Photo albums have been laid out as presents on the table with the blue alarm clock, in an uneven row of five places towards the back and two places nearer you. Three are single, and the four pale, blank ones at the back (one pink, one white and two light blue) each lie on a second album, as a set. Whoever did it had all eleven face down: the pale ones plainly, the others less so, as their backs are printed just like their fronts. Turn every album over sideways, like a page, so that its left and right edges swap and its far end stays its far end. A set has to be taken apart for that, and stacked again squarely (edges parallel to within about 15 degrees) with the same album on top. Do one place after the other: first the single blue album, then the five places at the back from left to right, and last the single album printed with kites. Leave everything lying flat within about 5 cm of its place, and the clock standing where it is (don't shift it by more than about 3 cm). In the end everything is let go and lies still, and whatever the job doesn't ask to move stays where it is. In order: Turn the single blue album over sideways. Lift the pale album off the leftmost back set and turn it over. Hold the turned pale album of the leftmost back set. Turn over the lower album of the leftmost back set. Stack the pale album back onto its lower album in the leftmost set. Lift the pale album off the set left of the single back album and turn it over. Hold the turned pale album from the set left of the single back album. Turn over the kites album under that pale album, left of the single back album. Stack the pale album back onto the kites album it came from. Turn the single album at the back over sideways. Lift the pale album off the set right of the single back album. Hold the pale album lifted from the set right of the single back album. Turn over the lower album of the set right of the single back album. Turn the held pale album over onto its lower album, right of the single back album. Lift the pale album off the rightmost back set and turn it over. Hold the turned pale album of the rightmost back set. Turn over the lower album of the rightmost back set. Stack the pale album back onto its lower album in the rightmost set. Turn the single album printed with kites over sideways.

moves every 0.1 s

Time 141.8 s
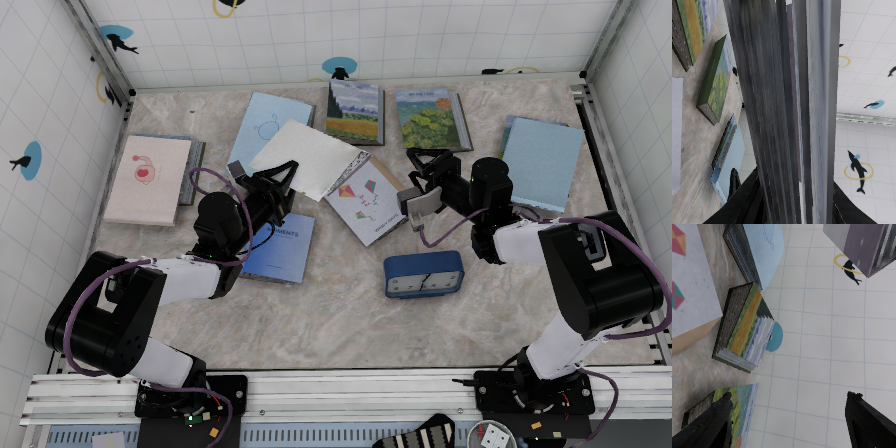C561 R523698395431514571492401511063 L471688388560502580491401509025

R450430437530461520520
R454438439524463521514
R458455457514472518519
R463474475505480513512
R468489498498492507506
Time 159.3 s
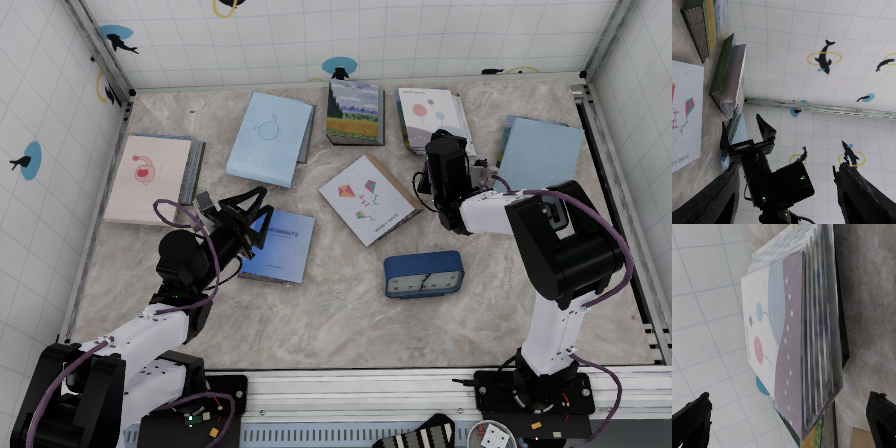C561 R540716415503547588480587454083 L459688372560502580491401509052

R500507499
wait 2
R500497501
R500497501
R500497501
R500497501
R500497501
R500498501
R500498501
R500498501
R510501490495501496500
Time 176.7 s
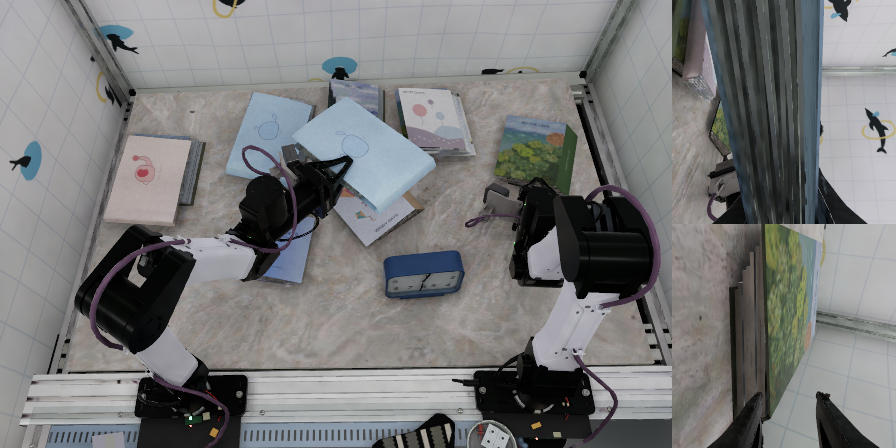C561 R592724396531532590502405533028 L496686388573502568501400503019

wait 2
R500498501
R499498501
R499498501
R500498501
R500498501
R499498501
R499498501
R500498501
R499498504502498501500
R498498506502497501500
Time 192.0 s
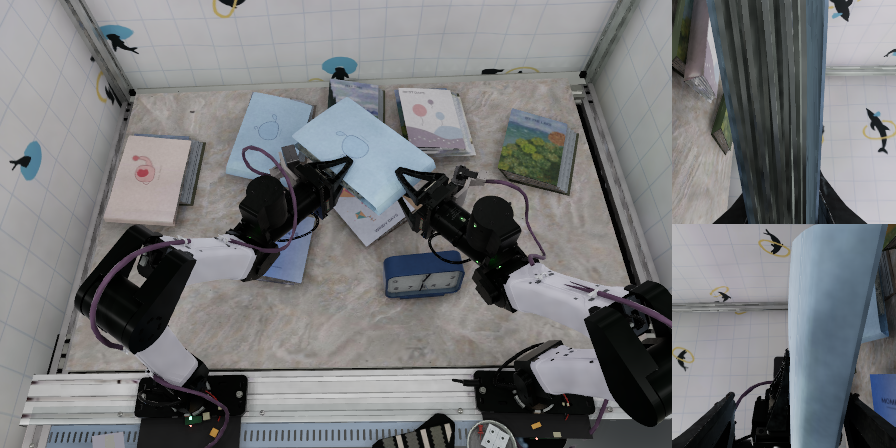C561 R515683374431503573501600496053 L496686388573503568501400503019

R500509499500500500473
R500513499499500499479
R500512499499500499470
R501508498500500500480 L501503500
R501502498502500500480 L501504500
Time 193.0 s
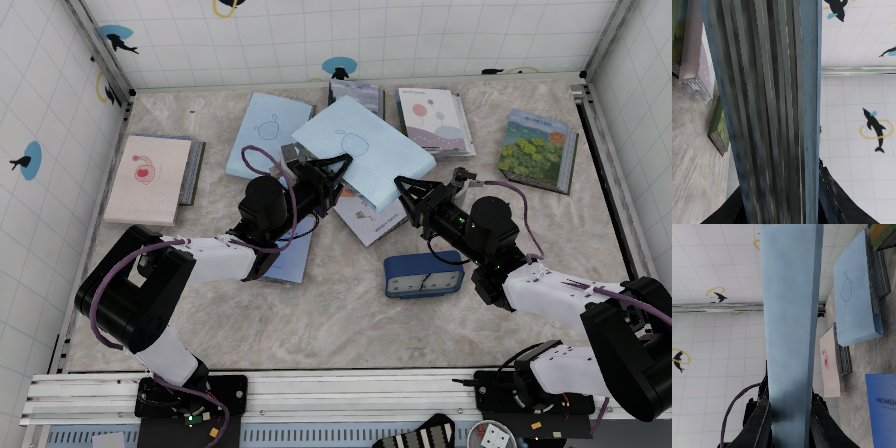C561 R515685375432505573502600494017 L496685388573501568500400501030

R525506507497511499490 L486504485498501501521
R541510511495518498490 L478503477498501500513
R563511516494527499490 L471503471498501499506
R579513520493534499490 L467502472
R587514522492537500490 L471503479
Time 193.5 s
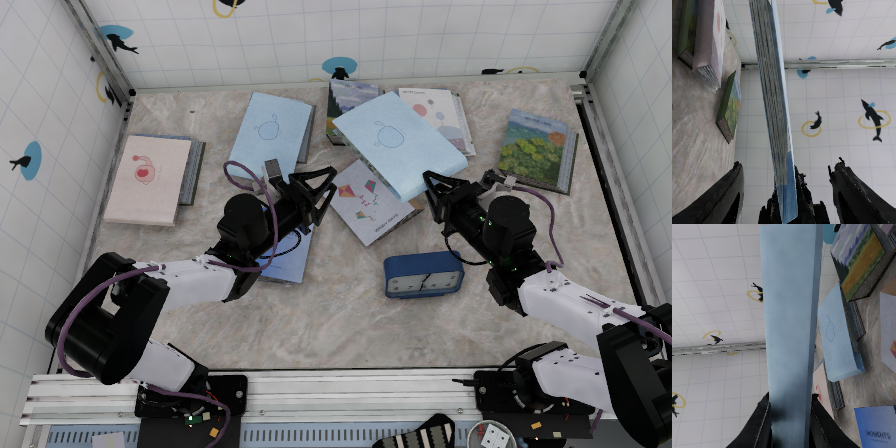C561 R531687380450512586501599487017 L488685379574501567501400501047

R588514521491538500490 L478502485498499499500
R587513519492538501490 L488504493
R586511518492538502490 L492507496497500500500
R586505519496538504490 L494508499496500500500
R587497520500539504490 L494508499496499500500
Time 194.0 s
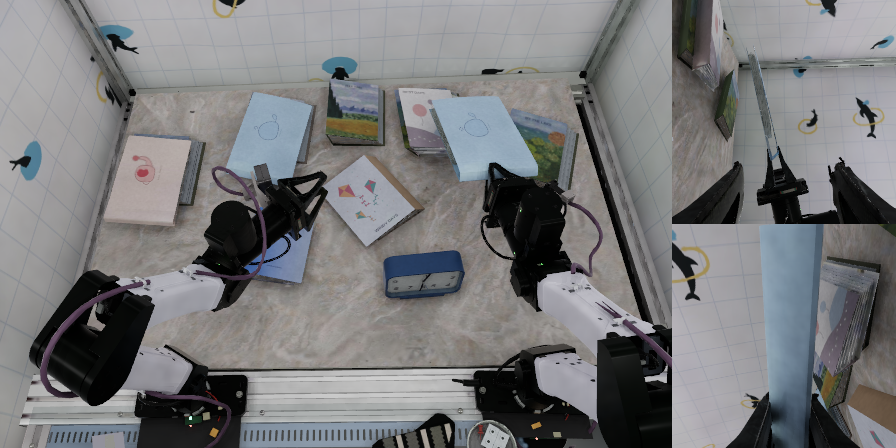C561 R560693387488523597493597476017 L485683376574500567501400500047

R582492522507538504490 L495507499497499500500
R578490522513537502490 L495506499497499499500
R562498518515530501490 L495505499
R550501514515524500490 L497502500
R532501509515515499490
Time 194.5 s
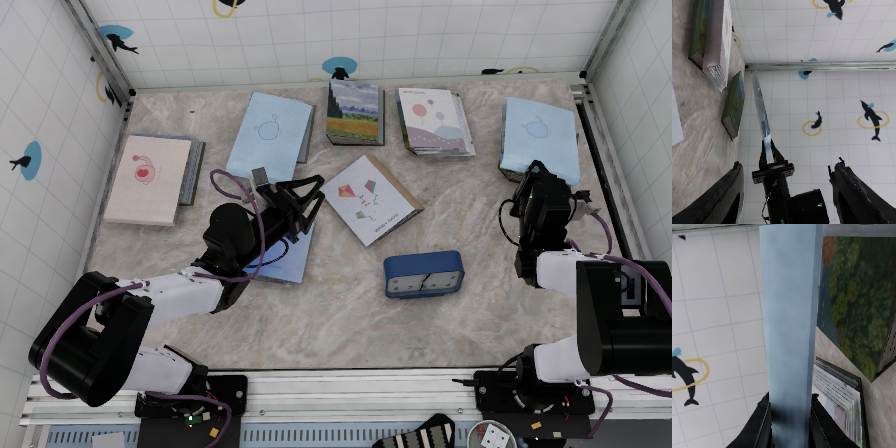C561 R585704395525526593483596478017 L484686376573503568501400502047

R520505504514509499490
R513513499511506499490
R511522495506506500490
R510525492503505500490
R510524491501505500490
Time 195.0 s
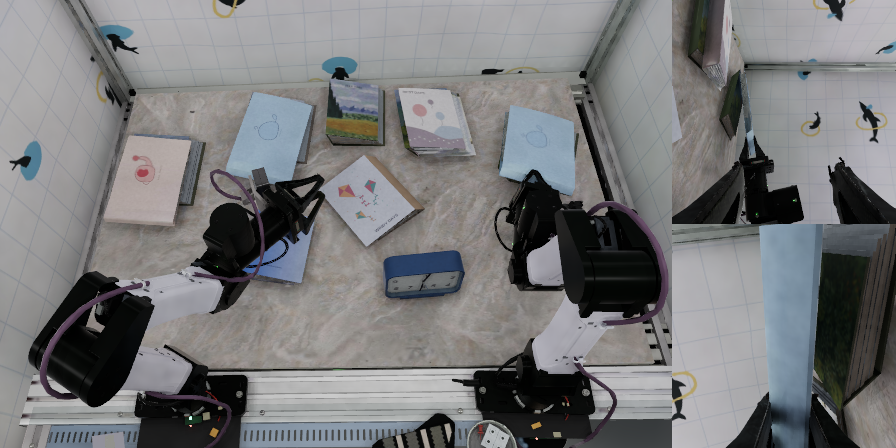C561 R586715397527524593482596480017 L484686376573502568500400504047

R509526490498504500509
R508533489495504501500
R507535488492503501514
R507537486490503501500
R506532486490502501500
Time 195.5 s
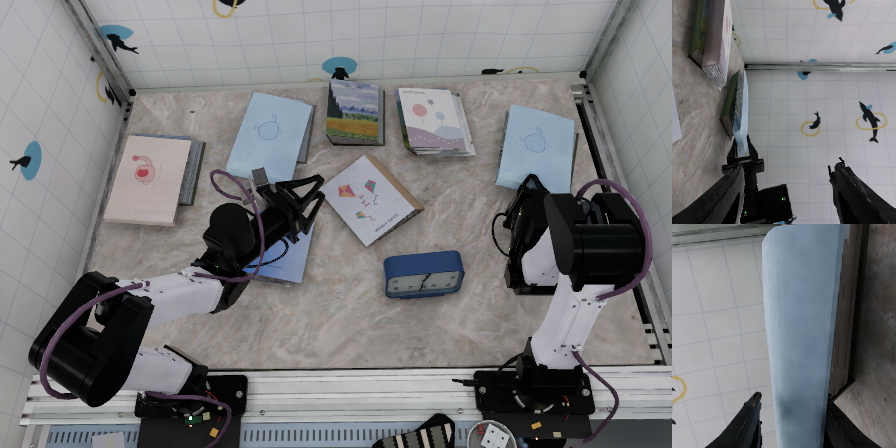C561 R587721397528526593481596479030 L484686376573502568500400504047

R505527487490501501496
R505525487490501501516
R505526487490500501517
R507520480493503500528
R509513475496506499519
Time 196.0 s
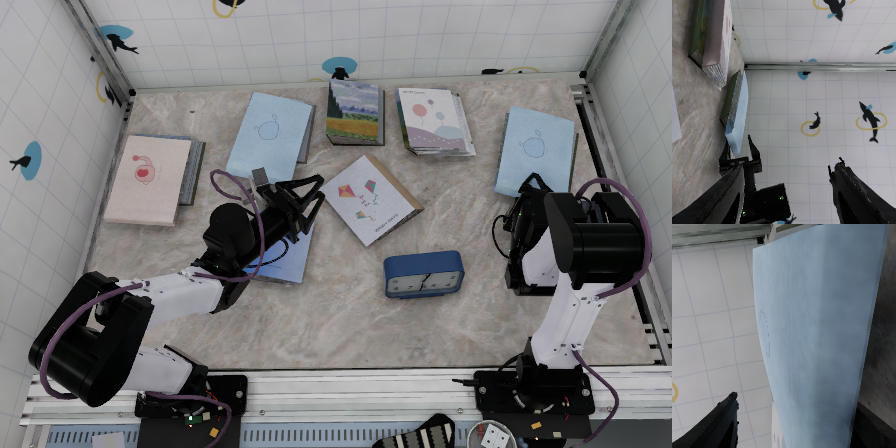C561 R587723396528528592481595477054 L484686376573502568500400504047

R504516464493506499510
R500517459492505499500
R499512457489504499500
R498508458486504499500
R501491471494504499500
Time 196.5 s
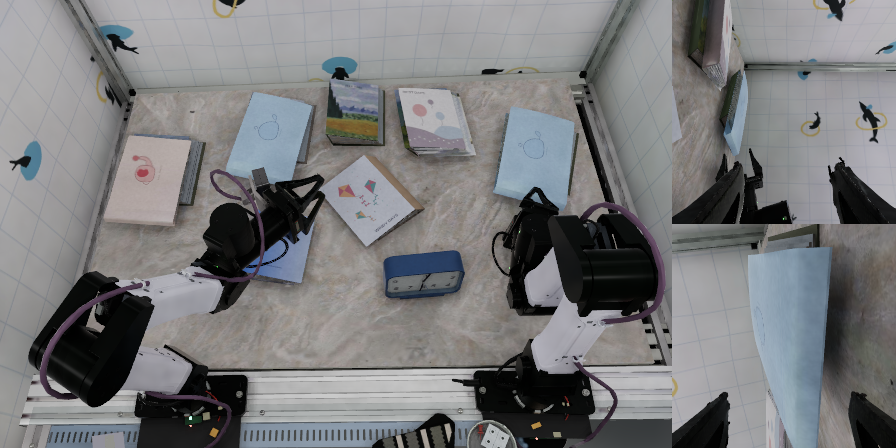C561 R585720386529529591480595476063 L484686376573502568500400504047

R502486480499504499500
R504505483495504499500
R505519483491504499500
R506527483488504499500
R506526484489504499500
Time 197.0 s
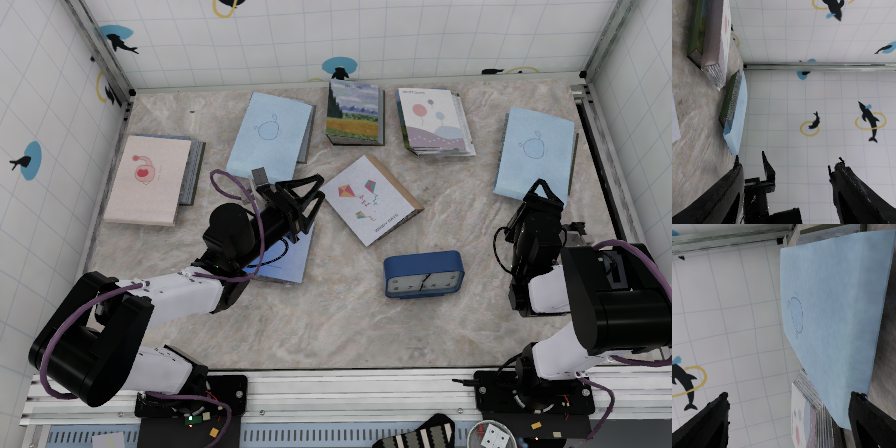C561 R584713385529524593480596481063 L484685376573502568500400503047

R506524485490503499500
R506523485491503499500
R505519487492503499500
R504512492495502499500
R503506497
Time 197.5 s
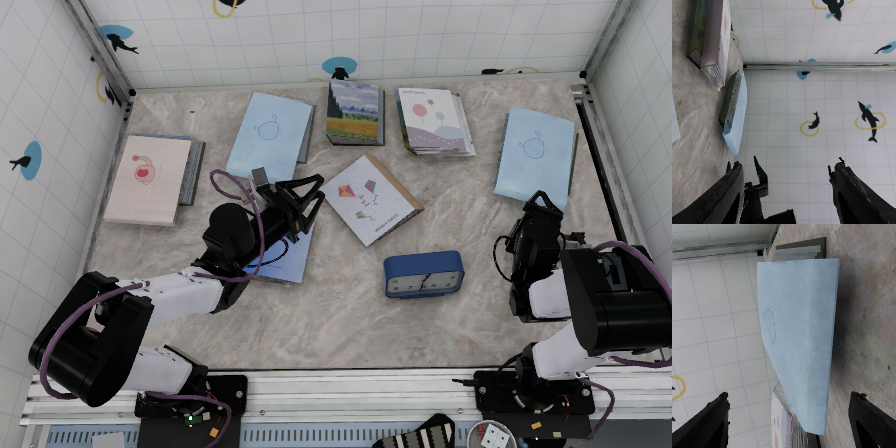C561 R585718381531531590480594474063 L484685376573502568500400503047

R501502499
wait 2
R485505501496490499500 L475517500496491510500
R469508502493479498500 L450534501491482520500
R446505502491463490500 L430540495483475521500
R428500501491449483500 L423545491475471519500
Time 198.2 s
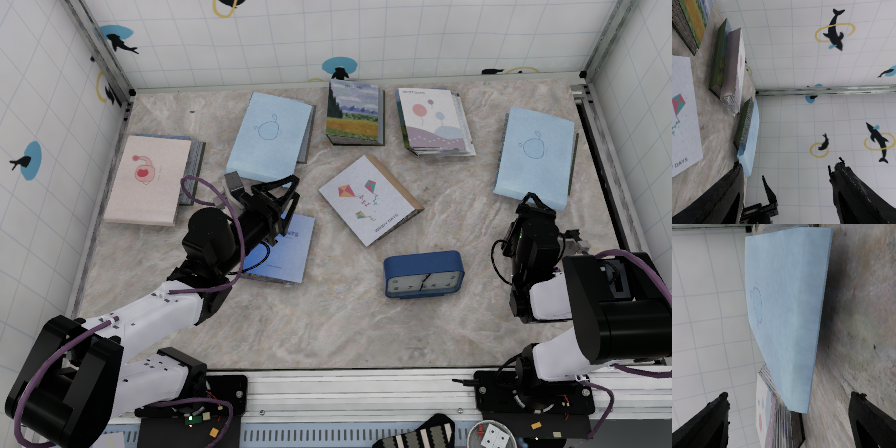C561 R579719381518535592489593466063 L470684375562508578507400504047

R419494499495441478492 L423546487471470514500
R417490497498437475492 L423547485469469510500
R423487497503437479491 L421547484471467507500
R428482498507438484495 L420541483474466503500
R439482496507441492491 L424534481482467501500
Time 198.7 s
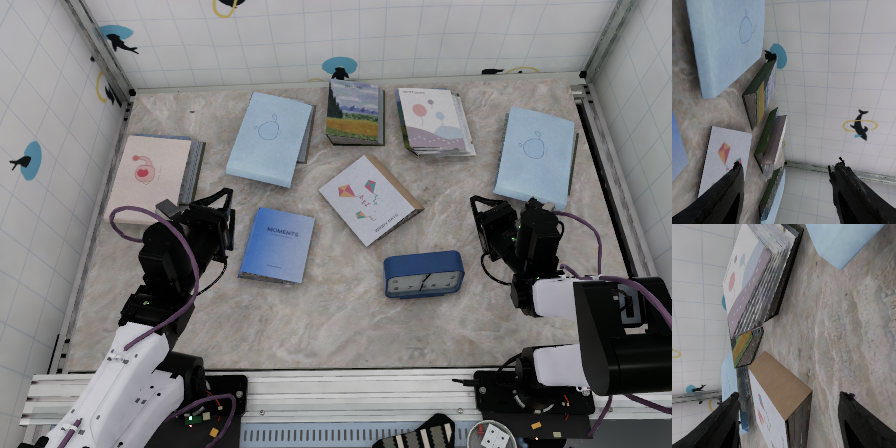C561 R554717380465540585532590471050 L439688371526526593506403525047

R449485494506445497493 L430529480488470500500
R453493491501450501491 L448527483491477500500
R452497487498454504494 L463527487491483500500
R452500488497460504489 L481524492491490499500
R453502491497465504492 L489523494491494499500
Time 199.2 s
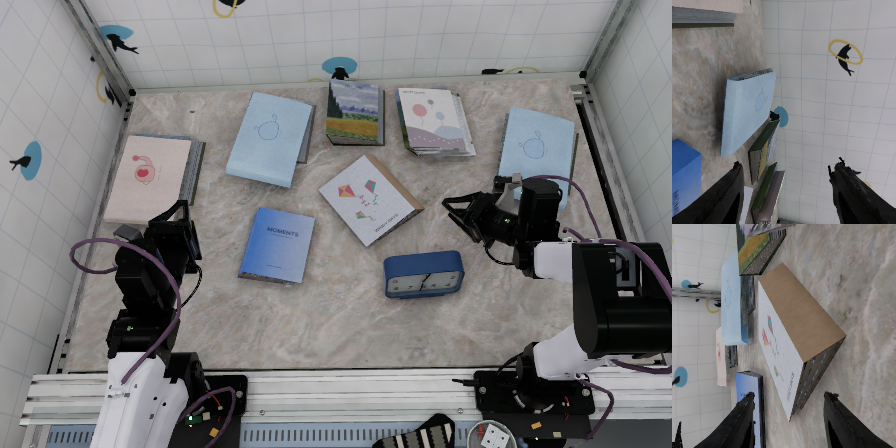C561 R542717380432541560542590486036 L423688366503525597500403525047

R458506498501474503491 L493521496492496499500
R463508505505481502495 L494519496492496499500
R474511502503487503500 L496518497493497499500
R481508502503491503500 L496518497493497499500
R487496505505493503500 L497516497494497499500
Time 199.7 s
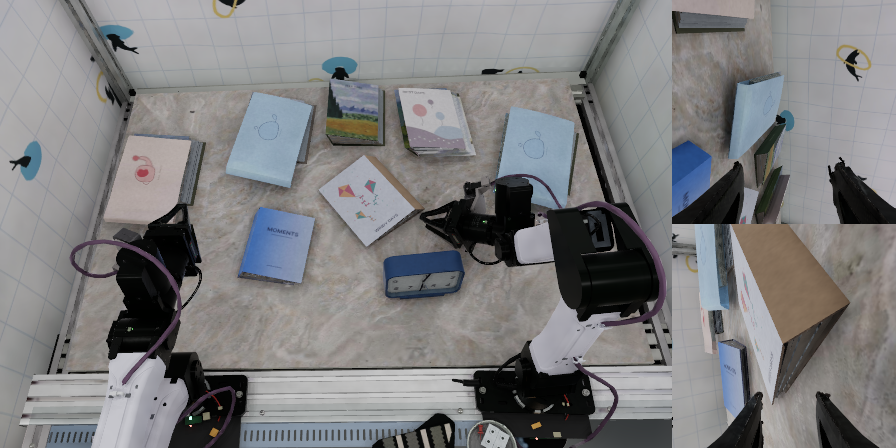C561 R532727378422546543544589486028 L421691366501529596499404529047

R490489505506494504500 L498511498495498500500
R491487506507494504500 L499506499497499500500
R492487506507494504500 L499503500
R492488505506494503500
R492488505505494503500
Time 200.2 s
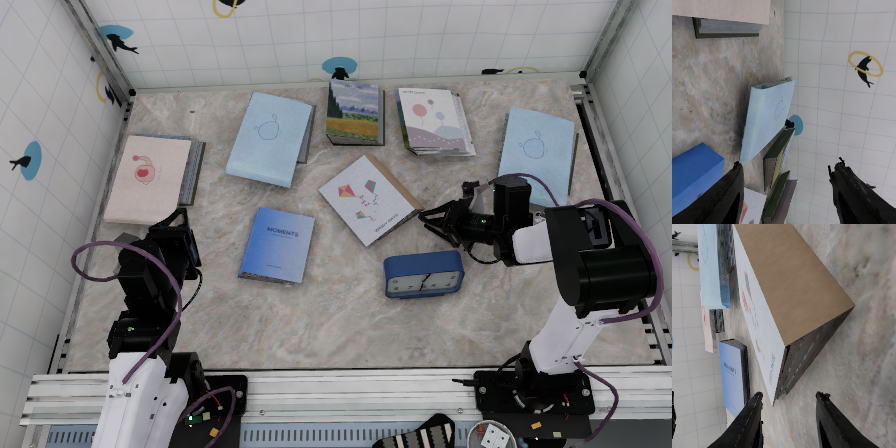C561 R531726379421544543544589488028 L421694365499532595498405532047

R492489504505495503500
R494493501504496502500 L501498500
R496497498502497501500 L501498500
R498499499 L501498500
L501498500
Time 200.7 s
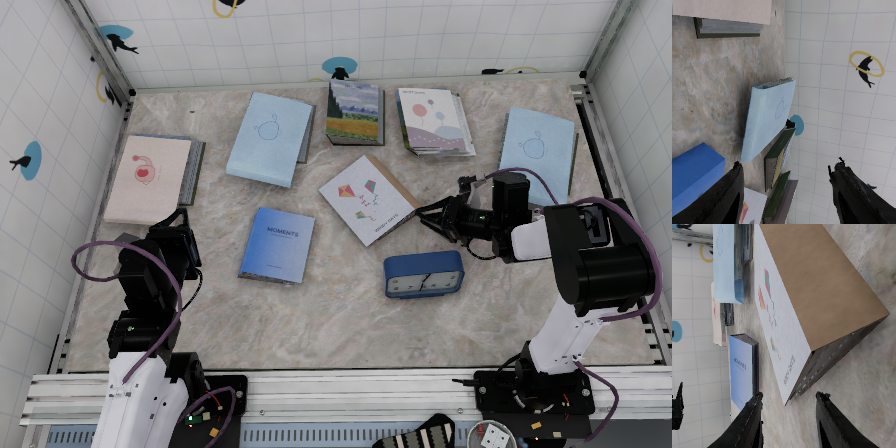C561 R529724379418541541542591494028 L421694365499532595498405532047

L501498500
L501498500
L501498500
R500501503501501500500 L501498500
R499501505
R495504508502501500500
R492506510
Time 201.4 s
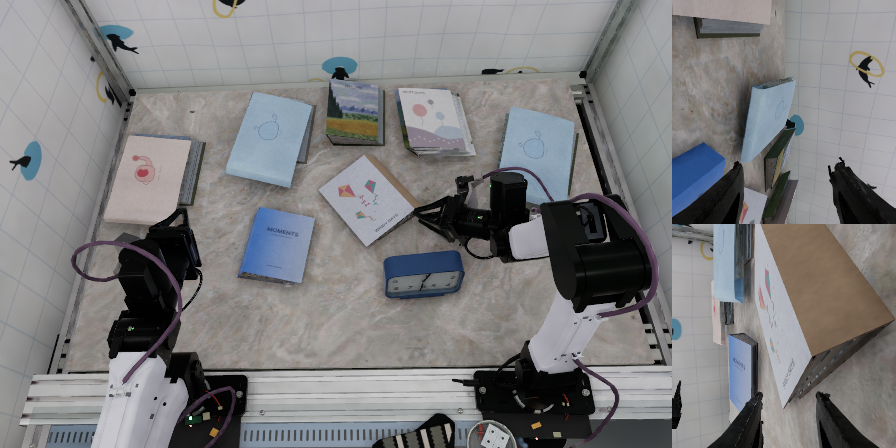C561 R528725380418540540542591496028 L421694365499532595498405532047

R490508511
R491509512500504500500
R492508513499505500500
R493507514499506499500
R493506513499506499500
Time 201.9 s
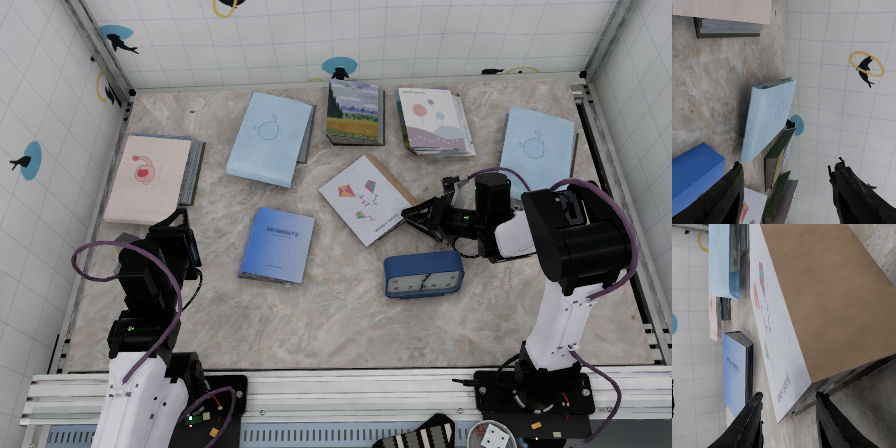C561 R523728381416539538542591497028 L421694365499532595498405532047

R494506512498506499500
R498506508497505500500
R502505505496505500500
R504498504499504501487
R503492505502502502487
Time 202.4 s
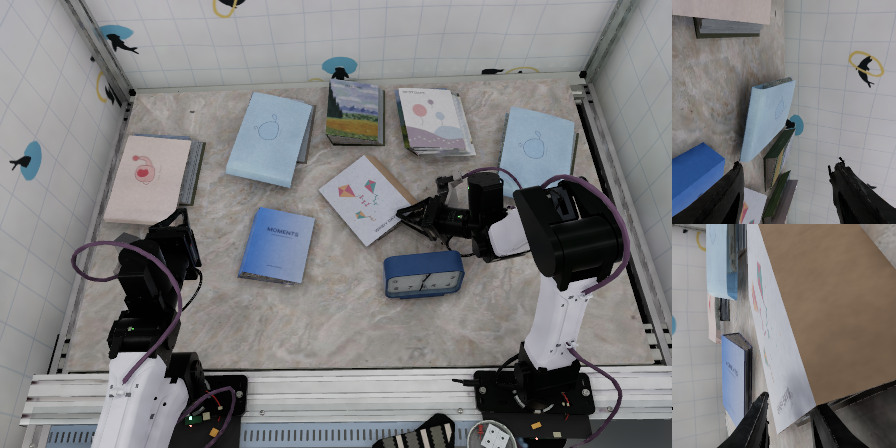C561 R520729382416539538541591497019 L421694365499532595498405532047

R504484506506502506483
R505476507510502510490
R504474505508503513492
R507479502504505514500
R509481500499505511500
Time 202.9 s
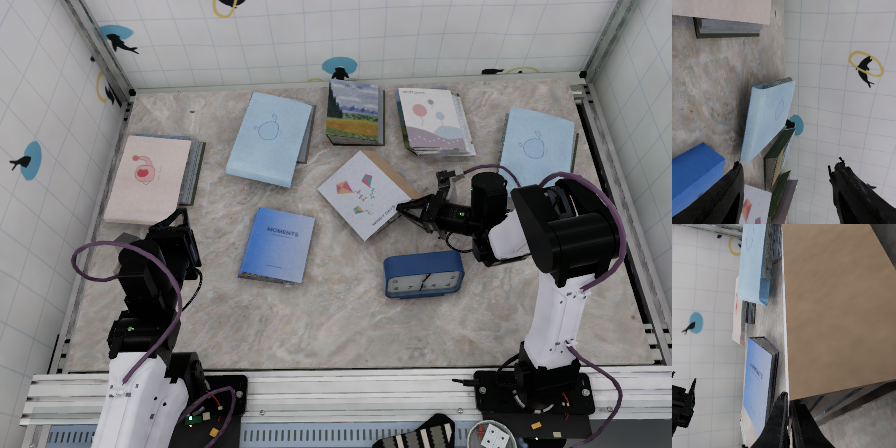C561 R519723384413528540532595504002 L421694365499532595498405532047

R509479501497505507500
R509481501498505504500
R507482501500504503499
R507484501501503502499
R507486501501503502499
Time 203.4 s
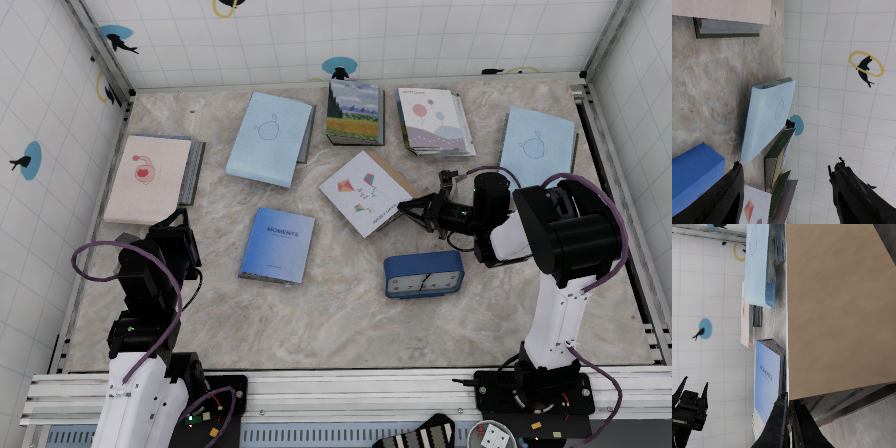C561 R519722384413526541529596500002 L421694365499532595499405532047

R507486501502503502499
R507485502503503502499
R506487502503503502499
R504490502502502501499
R502495501
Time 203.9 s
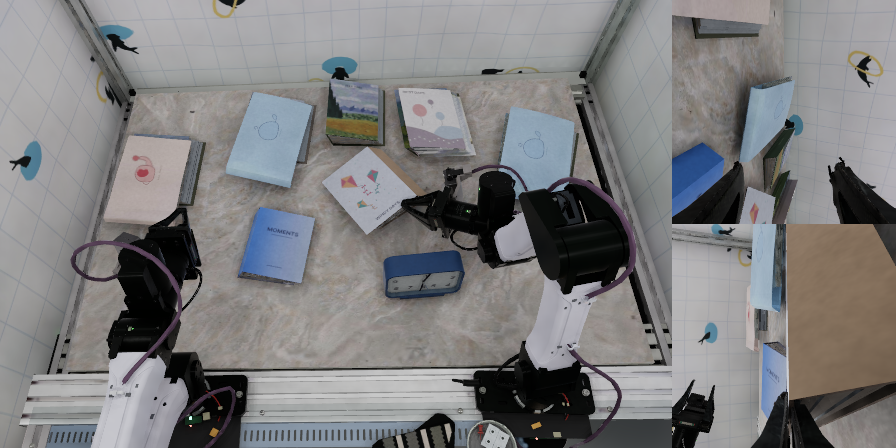C561 R521719384413525543527596499002 L421694365499532595499405532047

R501497501
hold
hold
R500499502
R500499502
R500499502
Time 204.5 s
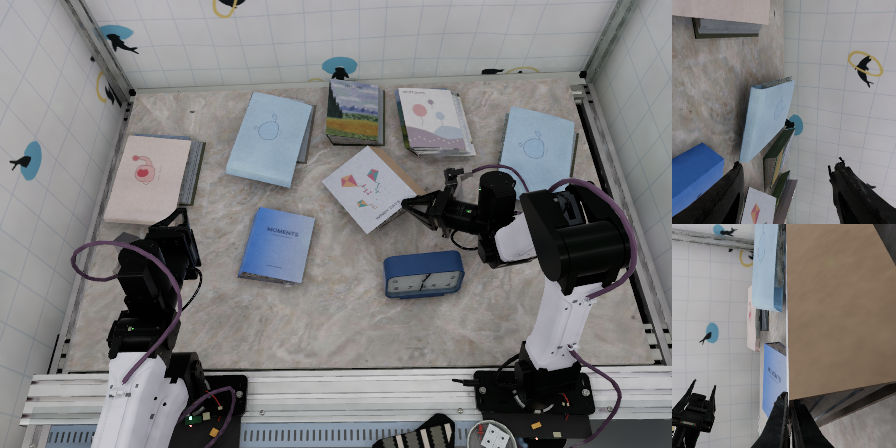C561 R521719384413525543527596500002 L421694365499532595499405532047

hold
hold
hold
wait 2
R501501505502505495499
R502501510503509490499
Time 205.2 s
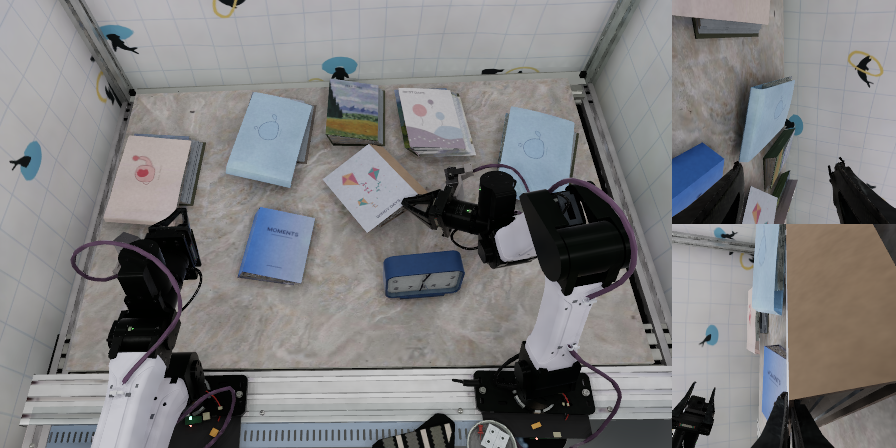C561 R522718385415525546528596500002 L421694365499532595499405532047

R493486509512507481499
R483474506520504473499
R473459504529499467499
R471451507534497463499
R478455510538499458499
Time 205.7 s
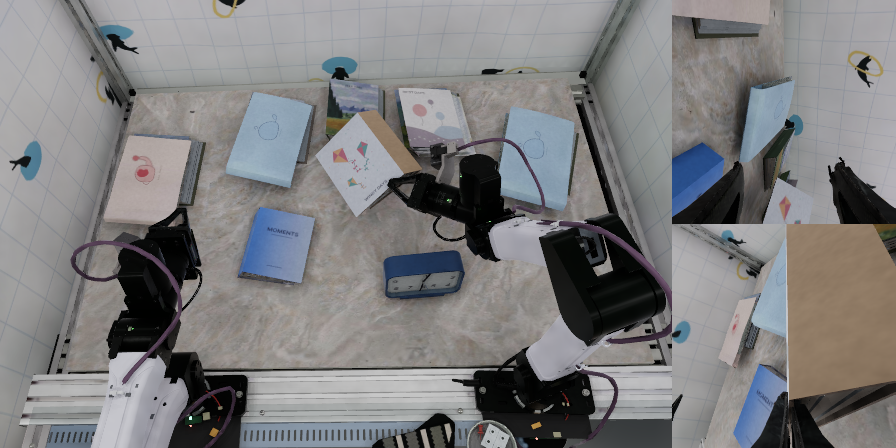C561 R513702387424530557554579530002 L421694365499532595499405532047

R484463510539502455499
R491477507539504449499
R497485505539506445499
R503493503538507440499
R508495502538508437499
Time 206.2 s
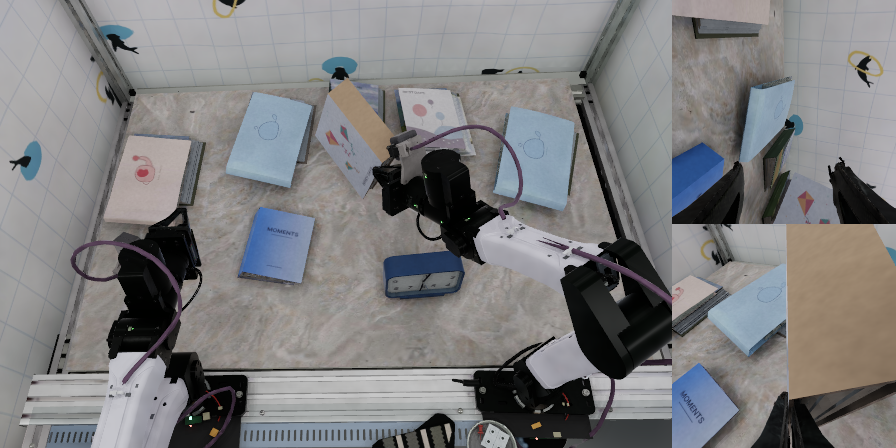C561 R507694387443537573582515556002 L421694365499532595499405532047

R510496501534509436499
R511495500531510436499
R512495500525511439499
R512497501521513442499
R513506501515516445499
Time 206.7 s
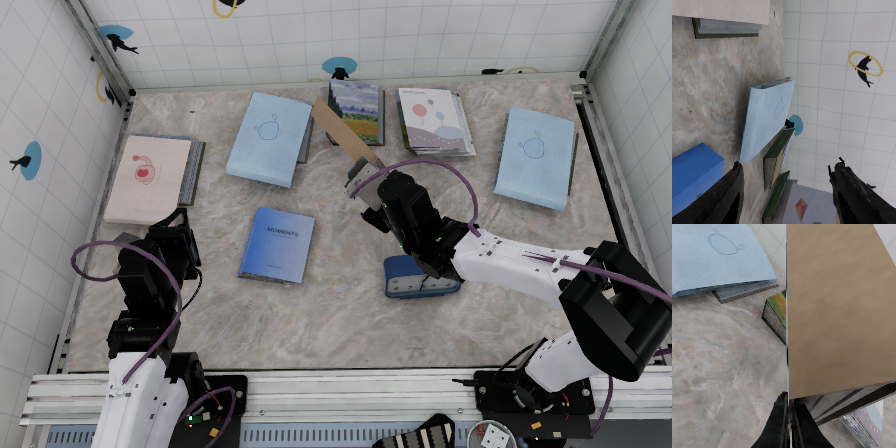C561 R507694384470538588570446547002 L421694365499532595499405532047

R514516499510518446499
R515522496505519447499
R516522494503520449499
R513519495501519452499
R512518494499518454499
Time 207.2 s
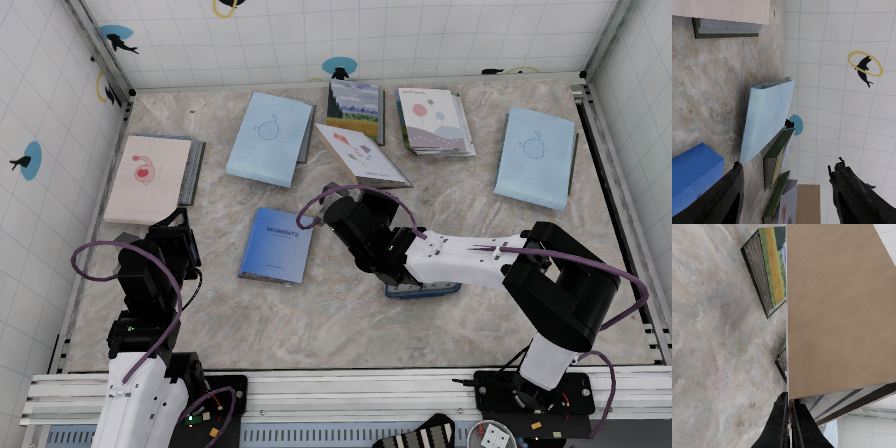C561 R507702383507537593530411534002 L421694365499532595499405532047

R508519495498516463499
R506521496499513471499
R504524497501510483499
R502525498504508492499
R499531496500505496499
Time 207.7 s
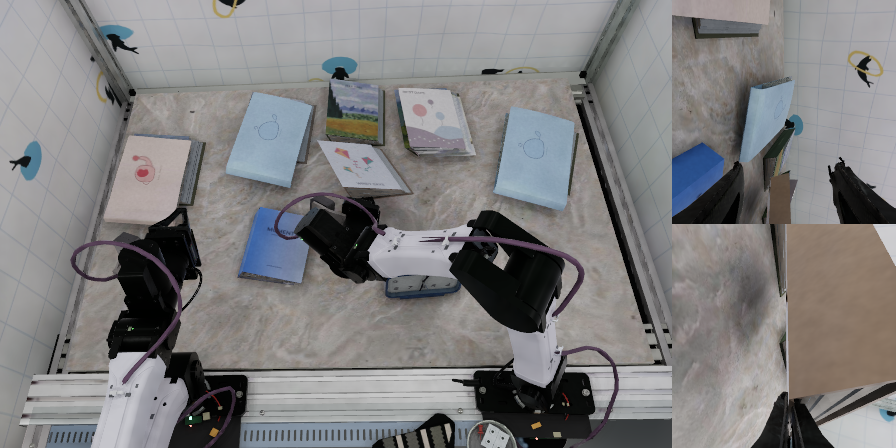C561 R505712384521538590514408535002 L421694365499532595499405532047

R497537493497502499499
R500542487492501496499
R504546482488501494499
R505550480485500493499
R505557478481499493499
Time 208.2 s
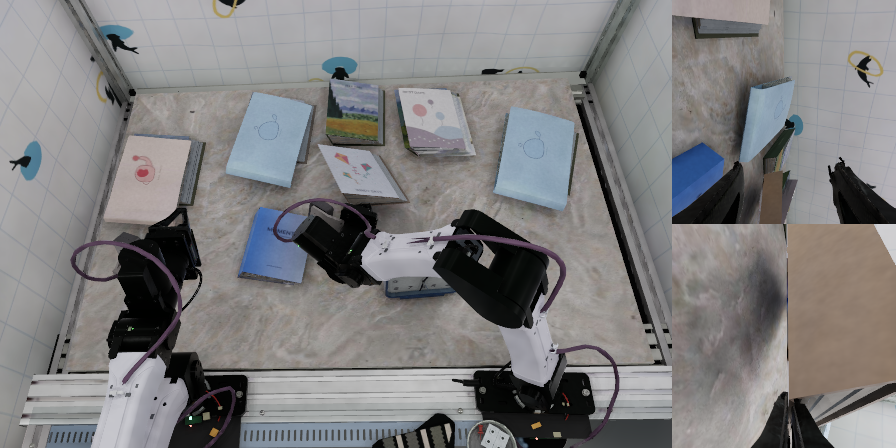C561 R504717383522538590520408534002 L421694365499532595499405532047

R506561478478498492499
R506566477475497492499
R507568476473496490514
R508570474472495490500
R511561475476496488500
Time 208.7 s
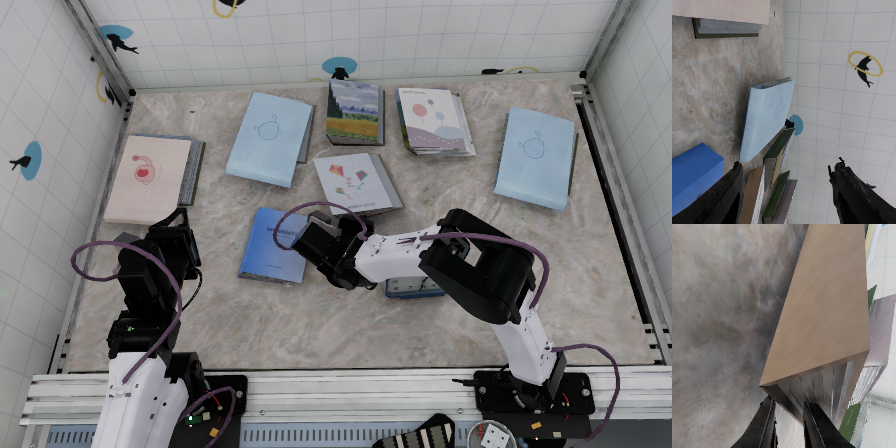C561 R501728381518551584521415548014 L421694365499532595499405532047

R514536480485500489491
R517524482490501488494
R518521482491502486500
R518516477492502485507
R519512473492502484505
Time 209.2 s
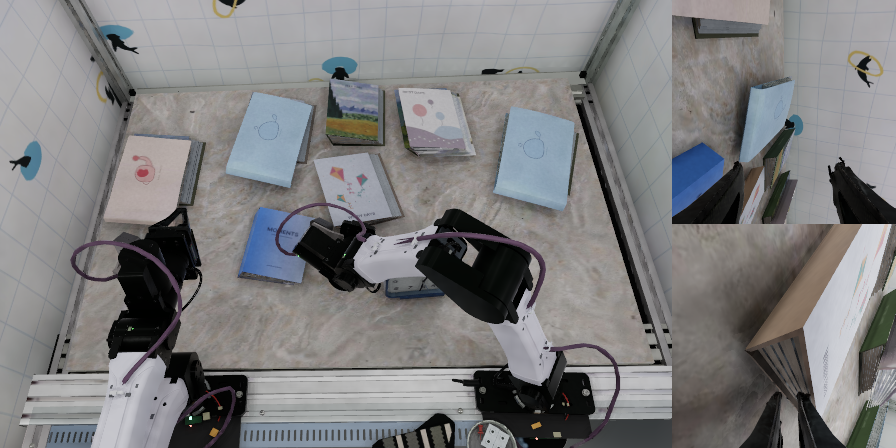C561 R502732379518556581520417553009 L421694365499532595499405532047

R514495471494502486505
R511479472496502487500
R508471478499502491510
R507468485502503494508
R512480488501503492500
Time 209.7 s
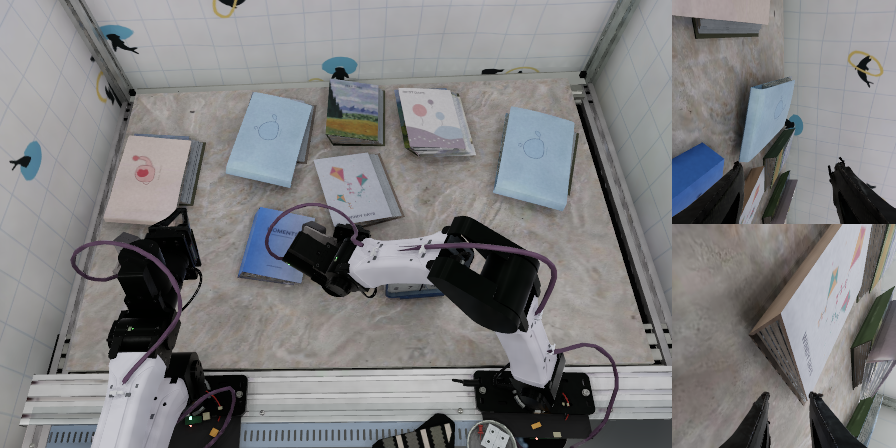C561 R498724373516557580522418553021 L421694365499532595499405532047

R516492490500503489500
R518499490499502487500
R517500490499502487500
R517500490499502488500
R516500490499502488500
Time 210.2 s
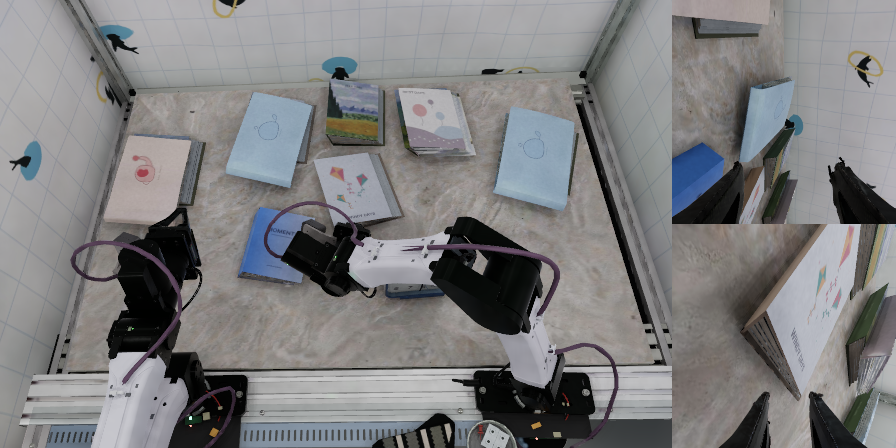C561 R499723372517556581522418552021 L421694365499532595499405532047

R515500491499501488500
R514501493498501489500
R513503495497501491500
R511504496497501492500
R509505496497500494500
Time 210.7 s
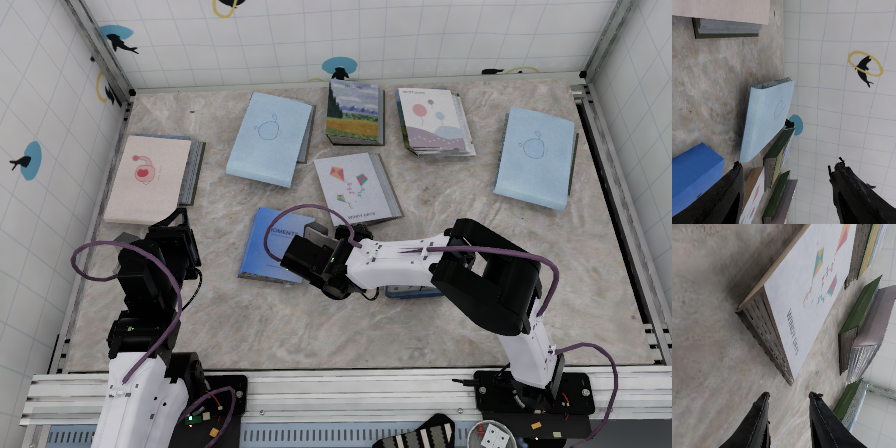C561 R501722371522555581518416552021 L421694365499532595499405532047

R506505497498500496500
R504505498498500497500
R502504499
R501504499
R500503500
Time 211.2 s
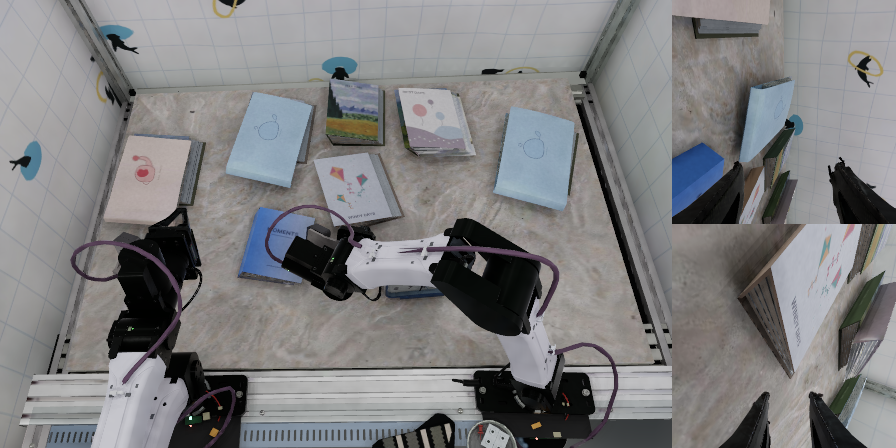C561 R503722370524555580515416553021 L421694365499532595499405532047

R499503500
R499503500
R499503500
R499503500
R499502500
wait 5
R494505500495498502500
R488509500490496503500
